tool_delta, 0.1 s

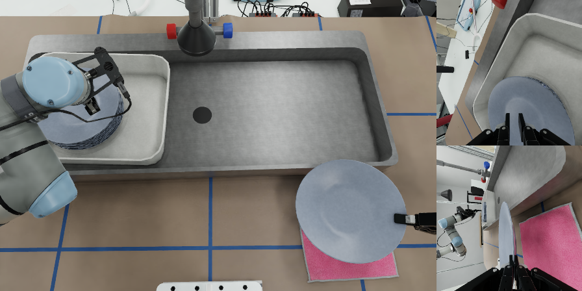R 427 657 71, -88 43 19, 42 90 -10, 4. L -333 628 389, -28 83 48, 48 55 -68, 18. Camera 801, 1 94 35, 100 -2 0

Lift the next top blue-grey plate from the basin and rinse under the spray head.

R467536472499498499496 L444434569479487482500
